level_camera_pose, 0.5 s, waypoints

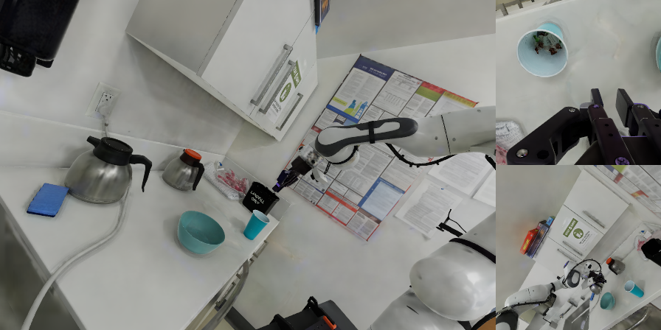R 234 145 800, -18 98 13, -64 -2 -77, 23. Camera 431, 10 15 98, 85 -53 0
R559536450482598513436498423023

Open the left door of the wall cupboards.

R532496437462589525443499418050
